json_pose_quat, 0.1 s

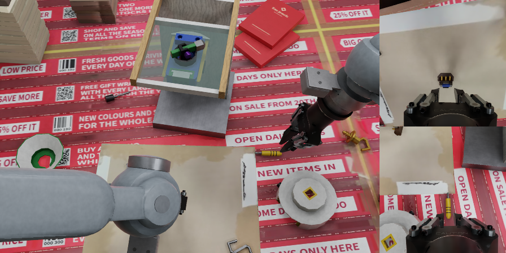R 527 -224 45, 6 33 -94, 99 -16 0, 19. L 434 36 44, 36 -9 -93, 26 97 0, 30. Camera 126 24 840, 51 -6 -86, -11 -99 0
{"right": {"position": [0.527, -0.224, 0.045], "rotation": [0.108, -0.751, -0.639, -0.130], "gripper": 0.019}, "left": {"position": [0.434, 0.036, 0.044], "rotation": [0.189, 0.128, 0.973, -0.023], "gripper": 0.030}}

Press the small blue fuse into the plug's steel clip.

{"right": {"rotation": [0.107, -0.751, -0.639, -0.130], "gripper": 0.018}, "left": {"position": [0.434, 0.035, 0.047], "rotation": [0.189, 0.129, 0.973, -0.023], "gripper": 0.029}}
